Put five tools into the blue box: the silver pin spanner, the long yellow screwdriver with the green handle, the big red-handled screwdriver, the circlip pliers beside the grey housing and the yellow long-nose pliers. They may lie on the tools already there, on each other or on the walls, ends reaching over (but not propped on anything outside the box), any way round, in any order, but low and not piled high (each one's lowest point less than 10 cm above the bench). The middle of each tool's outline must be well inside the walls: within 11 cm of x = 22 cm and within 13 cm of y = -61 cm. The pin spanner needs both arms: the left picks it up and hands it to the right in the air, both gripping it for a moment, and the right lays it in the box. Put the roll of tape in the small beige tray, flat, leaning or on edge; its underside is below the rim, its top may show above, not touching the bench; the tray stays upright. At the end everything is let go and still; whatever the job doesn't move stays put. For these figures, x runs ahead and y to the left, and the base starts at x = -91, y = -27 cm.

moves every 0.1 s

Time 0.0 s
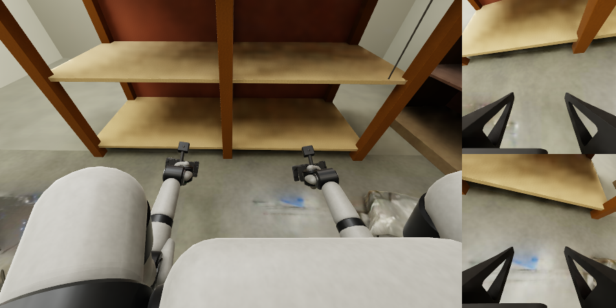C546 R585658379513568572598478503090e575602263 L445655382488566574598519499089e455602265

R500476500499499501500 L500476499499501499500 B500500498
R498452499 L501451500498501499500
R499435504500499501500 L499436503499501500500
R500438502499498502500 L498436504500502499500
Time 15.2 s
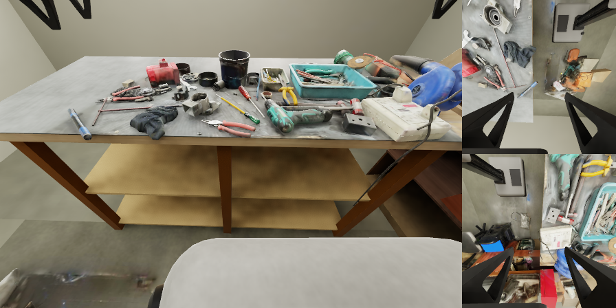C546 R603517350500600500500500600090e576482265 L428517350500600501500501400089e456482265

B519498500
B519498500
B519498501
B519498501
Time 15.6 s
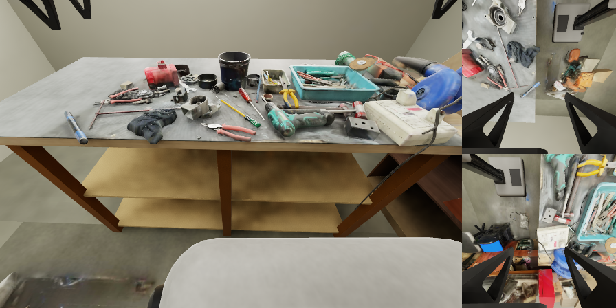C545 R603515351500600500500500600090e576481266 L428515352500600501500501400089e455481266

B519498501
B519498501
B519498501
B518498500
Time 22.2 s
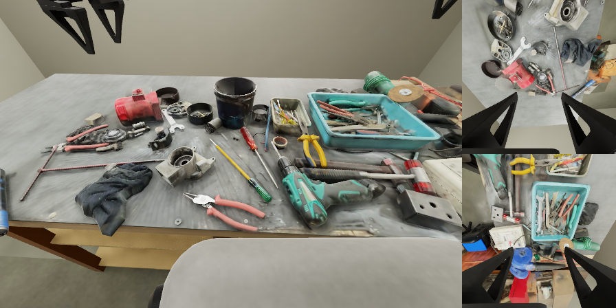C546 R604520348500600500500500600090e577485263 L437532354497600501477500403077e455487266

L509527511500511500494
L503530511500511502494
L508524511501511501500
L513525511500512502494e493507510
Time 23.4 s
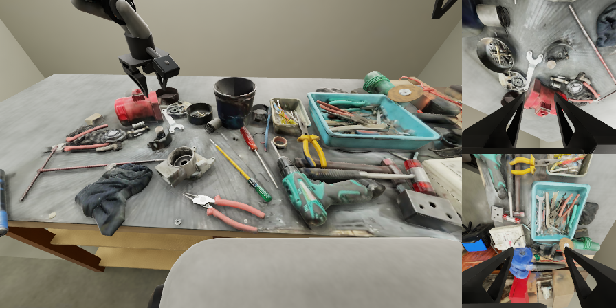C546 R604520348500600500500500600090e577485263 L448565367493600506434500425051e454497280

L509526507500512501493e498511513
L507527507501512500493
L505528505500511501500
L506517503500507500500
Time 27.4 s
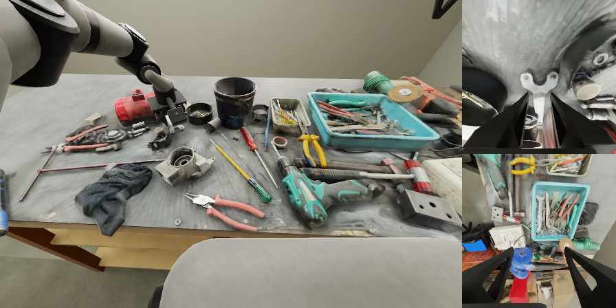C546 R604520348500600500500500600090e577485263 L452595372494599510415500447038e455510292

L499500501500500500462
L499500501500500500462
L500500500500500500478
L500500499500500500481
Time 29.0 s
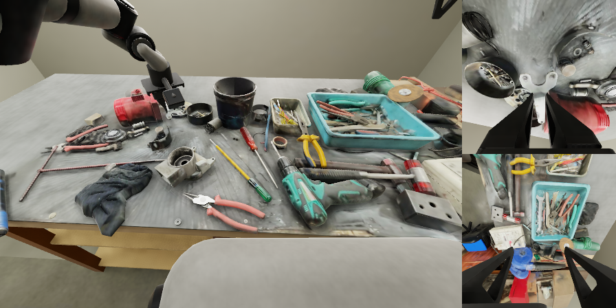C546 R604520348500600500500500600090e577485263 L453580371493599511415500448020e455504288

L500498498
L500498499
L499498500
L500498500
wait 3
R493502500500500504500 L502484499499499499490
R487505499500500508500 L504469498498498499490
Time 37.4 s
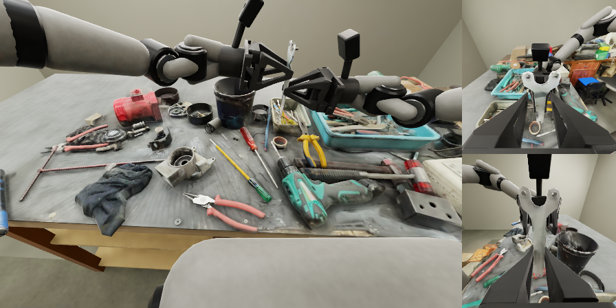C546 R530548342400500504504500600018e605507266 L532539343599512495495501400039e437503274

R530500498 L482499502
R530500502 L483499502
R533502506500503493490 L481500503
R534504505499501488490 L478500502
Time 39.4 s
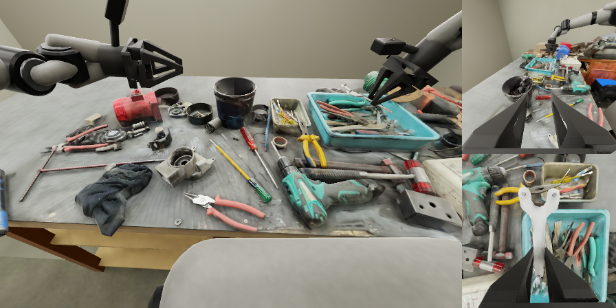C546 R592562352461592502505500600018e598497263 L474538349596515523523501403039e424505250

R528515507500500482490 L459500503500493501500e493505489
R527523506500501481490 L460503502498493501500
R524526505500501482490 L463503502498493502500
R515519504500501488490 L474501502499495501500
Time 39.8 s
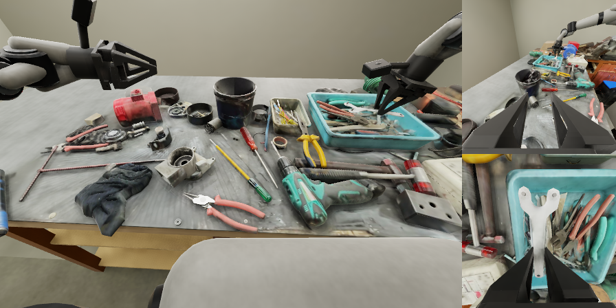C546 R603572354484599501505500600018e596498267 L460539350593516532532500405039e422507248

R508516503500500492490 L482498501500497501500
R507517501500500493490 L485499501500498501500
R505517500500500494490 L484499501500497501500
R503515500500500496490 L486499500
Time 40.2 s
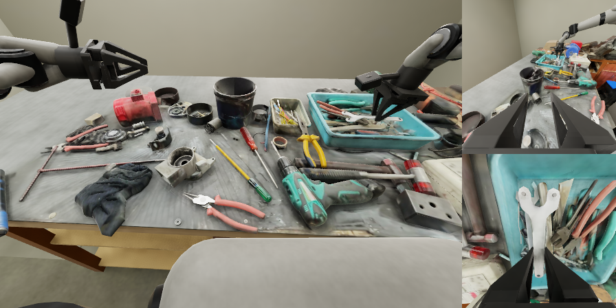C546 R605577355493600502505499600018e595498269 L455539350592517534535501406039e422507247

R504512500500500496490 L489499500
R504510500500500497490 L490499500500498500500
R503509500500500497490 L491498500
R503509500500500497490 L491498500
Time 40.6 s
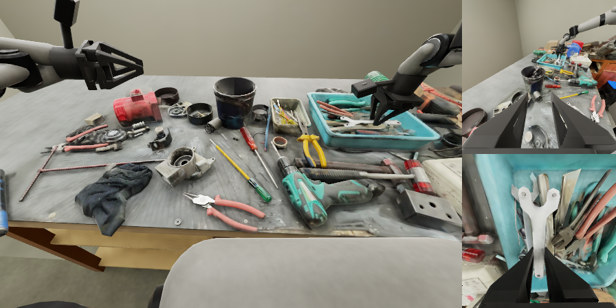C546 R606581355497600502505499600018e595499270 L453539350592517535536500407039e422507247

R502509500500500497490e505504502 L491498501500498501500
R503509500499500497490e505504501 L491497500
R501506500 L493497500
R504502499 L494497500
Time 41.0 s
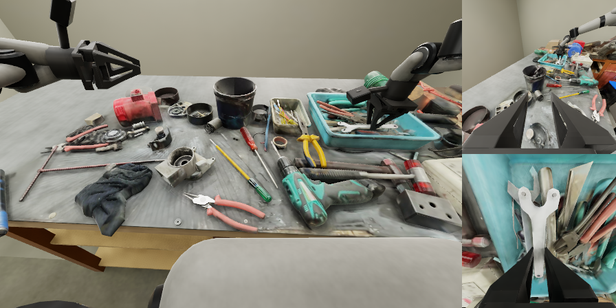C546 R606584355500600500504500600018e595500271 L451539351592517536537501407039e422507247

R503499500 L496498499
R503498500 L496498499
R503498500 L496498499
R503498500 L497498500
R502498500 L498498500
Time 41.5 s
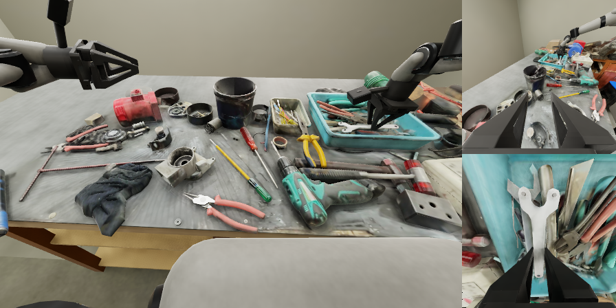C546 R606584355500600500505500600018e596500271 L450539351591517537537501407039e422507246

hold
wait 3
R500502501
R500506500
R500505500
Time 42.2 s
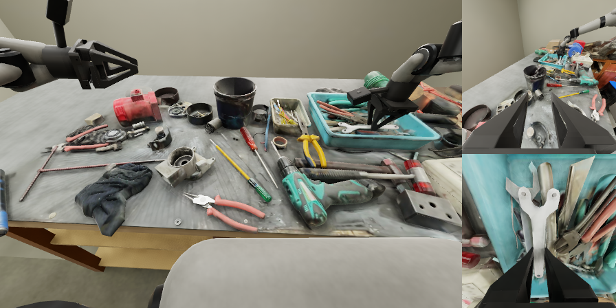C546 R607585355500600500505500600018e596500271 L450539351591517537537501407039e422507246

R500505500
R500506500
R500506500
R500506500
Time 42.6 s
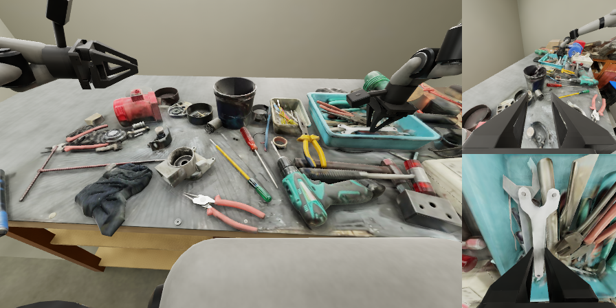C546 R607587355500600500505500600018e596501271 L450539351591517537537501407039e422507246

R500507500
R500506500
R500500500
R500500500500500500490
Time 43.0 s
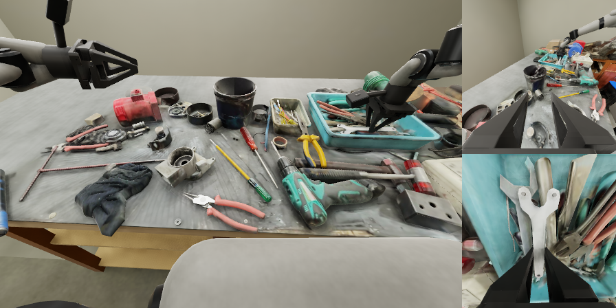C546 R607587355500600501505499600018e596501272 L450539351591517537537501407039e422507246

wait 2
R500501499500500500514
R500501500500500500512
R499500500500500500510
R500500500
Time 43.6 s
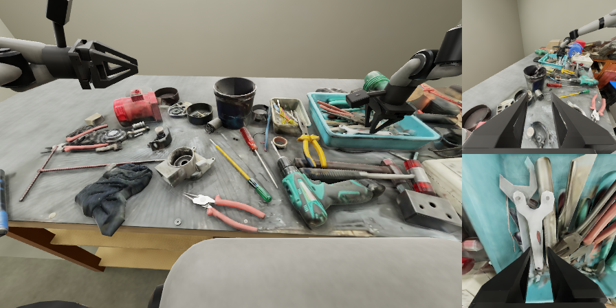C546 R607587356500600501505499600028e596501272 L450539351591517537537501407039e422507246

hold
hold
hold
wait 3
R497477498
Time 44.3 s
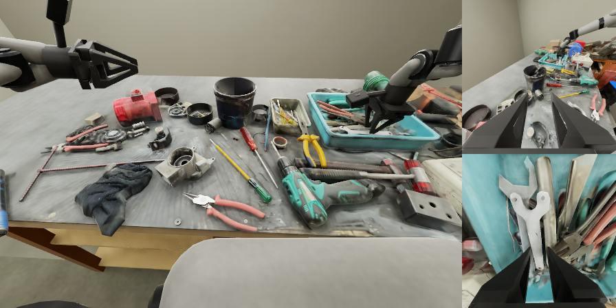C546 R607587355500600501505499600028e596500271 L450539351591517537537501407039e422507246

R494455496
R483455492501502501506
R475469488502503502506
R471482482
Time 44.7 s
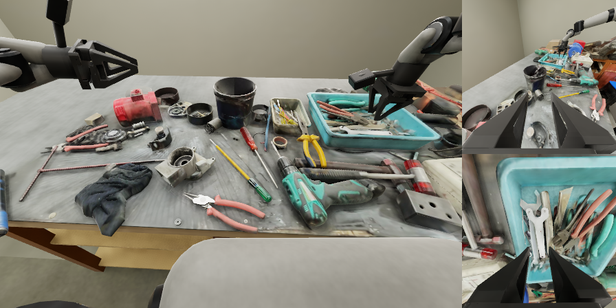C546 R599573352499600503507498600033e594495264 L450539351591517537537501407039e422507246

R472491479498502501505
R472493480499503501505
R469494481500502501500e503494482
R482495488e505498488
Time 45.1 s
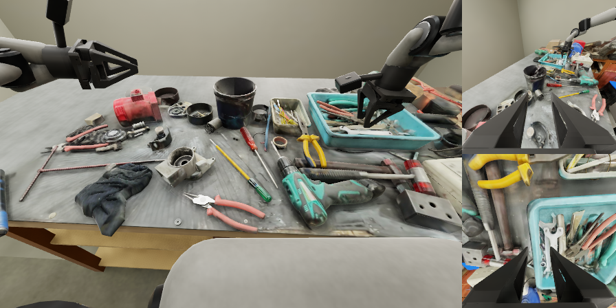C546 R587572344497600500510500600038e594492258 L450539351591517537537501407039e422507246

R483495489501501501500
R478496485501502501500
R467497480500501502500
R481497488
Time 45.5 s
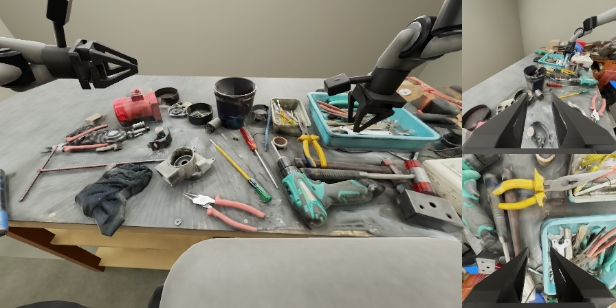C546 R578572338495600501512500599038e594490254 L450539351591517537537501407039e422507246

R483497489501502500508
R476498484501503500508
R466498479
R481497489e502498496
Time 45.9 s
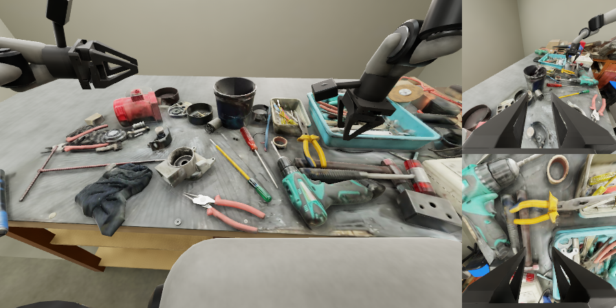C546 R569572332495600502514499599045e593489251 L450539351591517537537501407039e422507246

R481497489500501501500e502499497
R475498484500502502500
R468499479500502502500
R480496489
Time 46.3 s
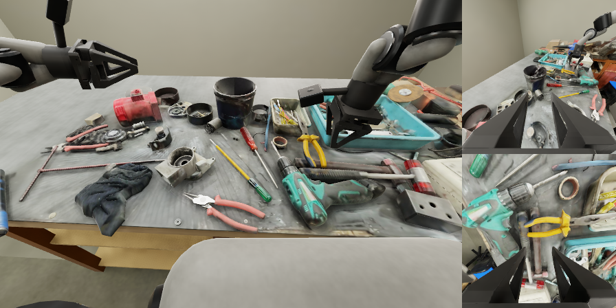C546 R559572326493600501517500599045e593488250 L450539351591517537537501407039e422507246

R480495490501500500508
R474498485500502500508
R465498479
R479497488
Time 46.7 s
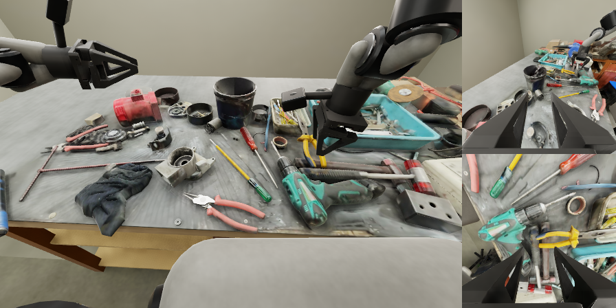C546 R549572321493600501519500598052e591487251 L450539351591517537537501407039e422507246

R481497489500501501500
R474497485e499498505
R466498479500501501500e497497508
R479501486
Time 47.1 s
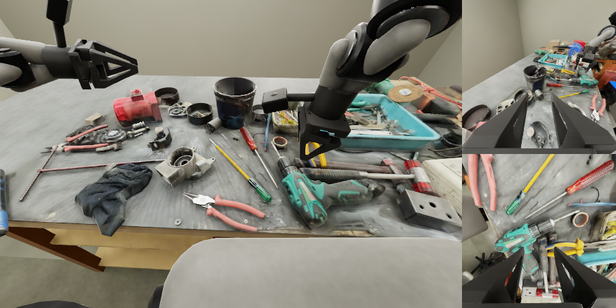C546 R539571315491600503521499598052e589486252 L450539351591517537537501407039e422507246

R483502486499501500508
R475500484500501501508
R466499478500500501500
R480500487
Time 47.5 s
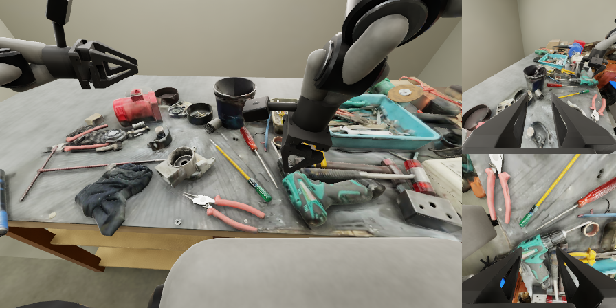C546 R530572309489599503524500597060e586485255 L450539351591517537537501407039e422507246

R481499487500500500505
R474499484500502500505
R467499479500501500500
R481499487e490496507
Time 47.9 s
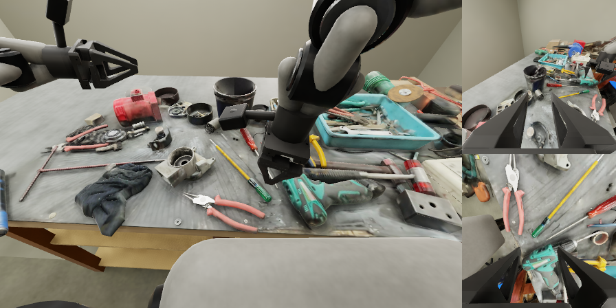C546 R520572303489599503526500597064e580482257 L450539351591517537537501407039e422507246

R481501488501500501500e491497506
R475505484500503502500
R471506480499502502500
R482504487
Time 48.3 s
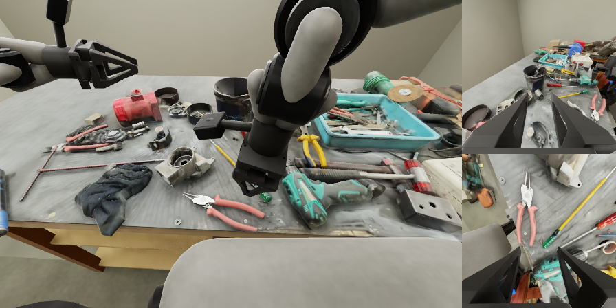C546 R510573298486599504529500596064e575481259 L450539351591517537537501407039e422507246

R488507491501502500508
R489510492501504501508
R489510491500503501505
R491508492500502501500
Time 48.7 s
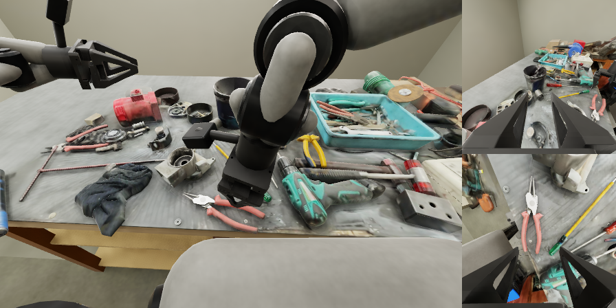C546 R506577295484599506533500594072e570480260 L450539351591517537537501407039e422507246

R493507493
R495506494500501500500
R495505495500502501500
R496504495
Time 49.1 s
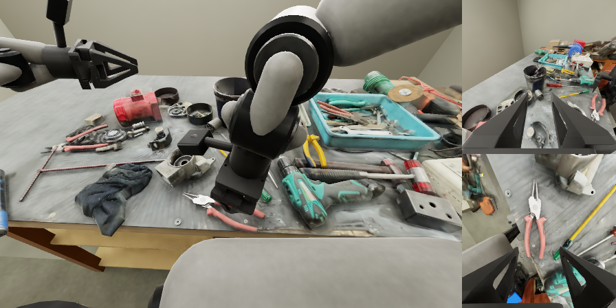C546 R503579294483598506536500593072e568479260 L450539351591517537537501407039e422507246

R496504495500501500500e489495493
R496504495e487495492
R497502497
R498500498
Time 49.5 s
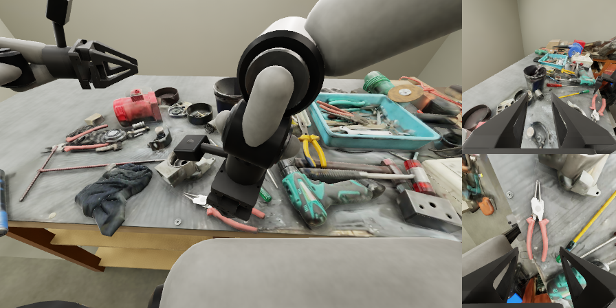C546 R502580293483598507536499593072e565479259 L450539351591517537537501407039e422507246

hold
hold
hold
hold
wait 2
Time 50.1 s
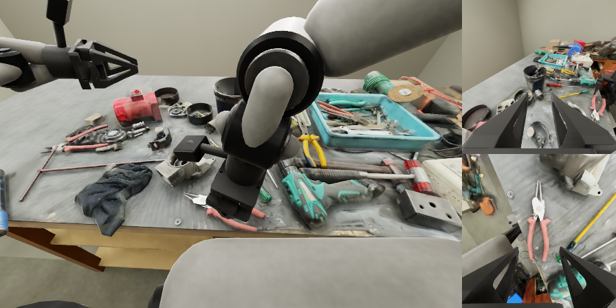C546 R502580292483598507536500593072e564479259 L450539351591517537537501407039e422507246

hold
R498511499500501501500
R496523498
R497527498
R496526497
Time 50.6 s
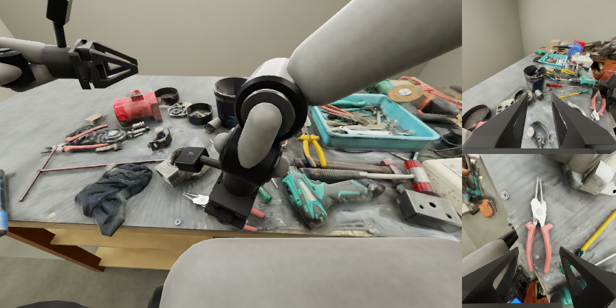C546 R500589292482598507537500593072e560480263 L450539351591517537537501407039e422507246

R497519499
R498513501
R499505503e492499500
R500501502e495498497
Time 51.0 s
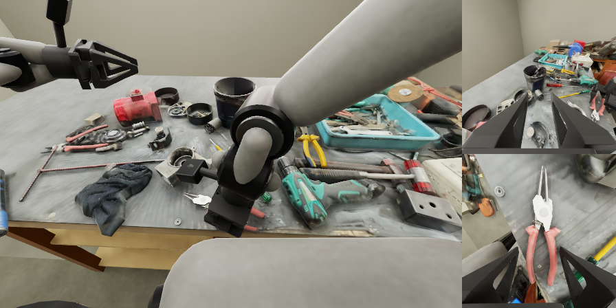C546 R500594292482598506537501593072e556481267 L450539351591517537537501407039e422507246

R499498502500500500460
R499498502500500501460
R499498502500500500460
R499499501500500500460
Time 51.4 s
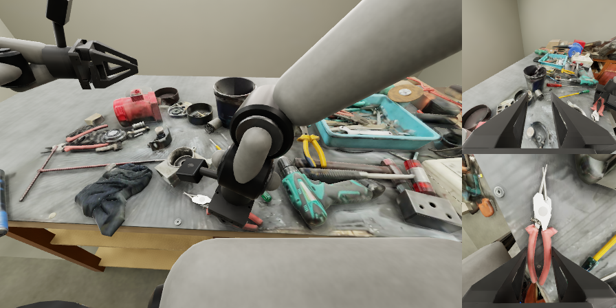C546 R500594292482598506537501593041e556481266 L450539351591517537537501407039e422507246

R499499501500500500460
R500499501500500500460
R502490501
R503481500
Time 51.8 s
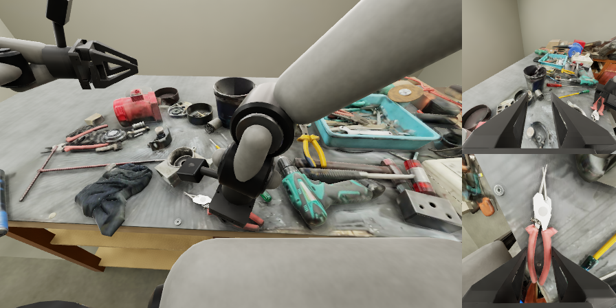C546 R501592292483598505537501593041e557481265 L450539351591517537537501407039e422507246

R505463499
R506451497
R505468499
R502489500
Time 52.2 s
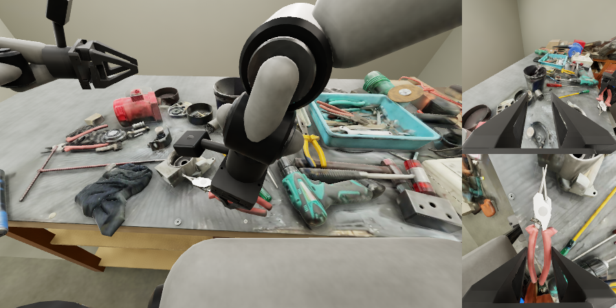C546 R502578292482598507537500593041e564478256 L450539351591517537537501407039e422507246

R500500496
R500500497
R501500497
R501501497
R500500497
hold
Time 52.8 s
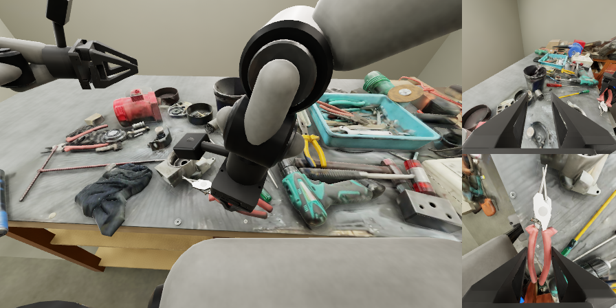C546 R502579292483598506537500593041e565478256 L450539351591517537537501407039e422507246

hold
R511495509500497500490
R522490518500494500490
R527486525501494501490
R516490517501497501490
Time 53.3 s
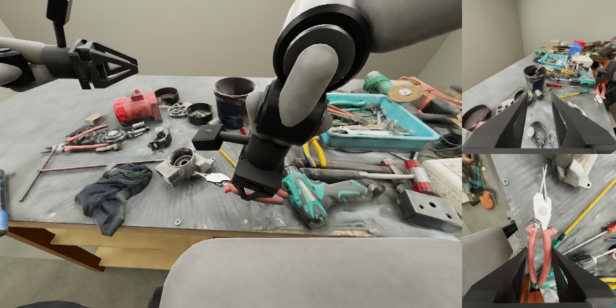C546 R510577297483598505529501596041e573479256 L450539351591517537537501407039e422507246

R516491518501497501490
R521490521500495501490
R528488527501496501490
R516490519e519507502
